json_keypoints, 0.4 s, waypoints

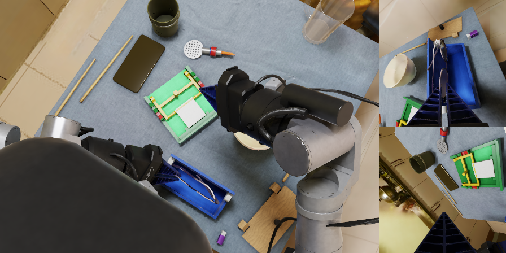R 347 18 229, 17 69 -71, -60 -50 -63, 0. L 164 -22 116, 25 -77 -58, -89 6 -46, 10. Camera 167 -56 904, 14 9 -99, 52 -85 0
{"right": {"points": [327.0, -63.9, 314.2, 353.4, 23.5, 235.6, 341.4, 13.5, 223.1]}, "left": {"points": [134.2, 70.5, 185.7, 151.2, -21.3, 108.8, 177.6, -23.0, 122.6]}}

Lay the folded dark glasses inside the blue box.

{"right": {"points": [326.8, -63.9, 314.1, 353.3, 23.4, 235.4, 341.3, 13.4, 222.9]}, "left": {"points": [127.8, 68.5, 172.8, 151.2, -22.8, 97.9, 169.1, -23.4, 106.8]}}
